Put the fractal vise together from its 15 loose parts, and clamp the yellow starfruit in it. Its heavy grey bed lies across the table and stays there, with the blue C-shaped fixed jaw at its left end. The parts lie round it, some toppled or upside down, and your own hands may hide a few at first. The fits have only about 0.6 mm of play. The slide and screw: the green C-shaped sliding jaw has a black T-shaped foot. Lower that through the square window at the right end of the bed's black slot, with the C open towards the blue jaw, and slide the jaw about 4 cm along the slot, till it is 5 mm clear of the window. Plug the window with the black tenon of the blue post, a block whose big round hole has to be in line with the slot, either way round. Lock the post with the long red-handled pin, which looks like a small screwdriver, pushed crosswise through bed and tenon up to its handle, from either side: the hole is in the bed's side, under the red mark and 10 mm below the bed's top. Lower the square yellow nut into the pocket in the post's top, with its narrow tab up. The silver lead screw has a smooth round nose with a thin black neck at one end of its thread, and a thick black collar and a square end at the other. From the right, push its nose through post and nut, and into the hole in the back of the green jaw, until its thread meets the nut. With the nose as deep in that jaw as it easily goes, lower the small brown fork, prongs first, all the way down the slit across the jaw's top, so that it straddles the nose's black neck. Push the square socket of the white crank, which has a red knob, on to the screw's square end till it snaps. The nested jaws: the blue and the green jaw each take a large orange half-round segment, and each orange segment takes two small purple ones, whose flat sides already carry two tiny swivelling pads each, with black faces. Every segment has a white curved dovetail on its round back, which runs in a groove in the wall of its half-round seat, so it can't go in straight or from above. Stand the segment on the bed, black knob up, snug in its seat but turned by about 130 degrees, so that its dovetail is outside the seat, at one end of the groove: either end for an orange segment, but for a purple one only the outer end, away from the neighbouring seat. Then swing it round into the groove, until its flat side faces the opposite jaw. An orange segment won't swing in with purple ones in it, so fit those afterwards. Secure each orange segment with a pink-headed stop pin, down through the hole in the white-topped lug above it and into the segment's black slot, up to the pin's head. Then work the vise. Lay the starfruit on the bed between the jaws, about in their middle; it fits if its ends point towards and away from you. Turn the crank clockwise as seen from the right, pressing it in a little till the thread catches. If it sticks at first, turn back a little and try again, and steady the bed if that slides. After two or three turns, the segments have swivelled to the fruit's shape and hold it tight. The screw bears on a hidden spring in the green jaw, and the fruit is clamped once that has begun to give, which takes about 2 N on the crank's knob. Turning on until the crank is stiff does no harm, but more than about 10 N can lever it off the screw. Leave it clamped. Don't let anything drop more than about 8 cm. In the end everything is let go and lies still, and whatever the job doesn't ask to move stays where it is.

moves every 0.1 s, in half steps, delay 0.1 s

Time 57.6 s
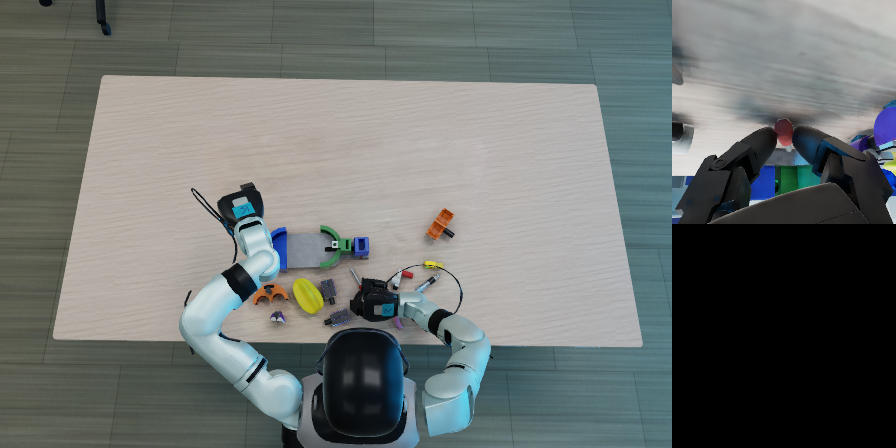C572 R525795304471575559409497458013e574741270 L460735331500600499482501598094e449698276

hold
R501498498
hold
hold
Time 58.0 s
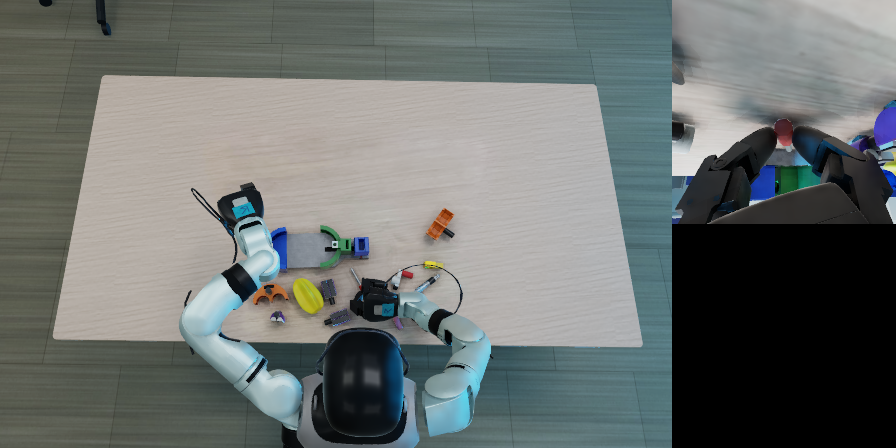C572 R525795304471576558409498459013e574741270 L460735331500600499482501598094e449698276

hold
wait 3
R500496500
R500492500
R498478499502502501490
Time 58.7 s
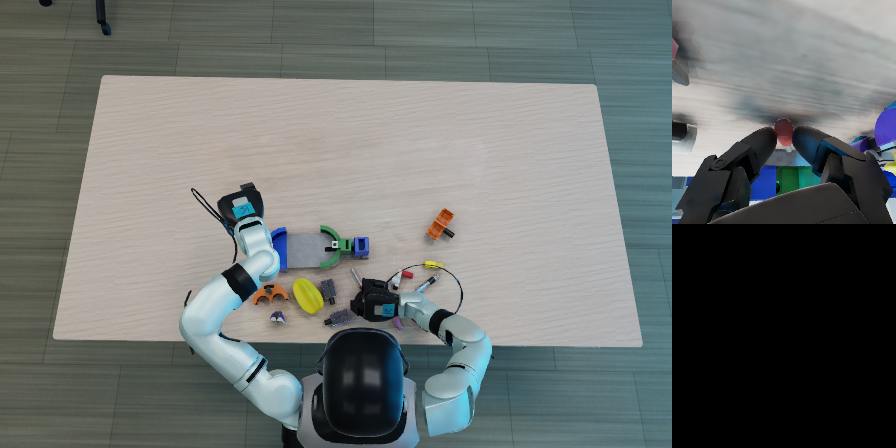C572 R525795304472576558409498459013e575740270 L460735331500600499482501598094e449698276

R496466502
R492446503506512500490
R485430505510522498490
R480434504514530499490
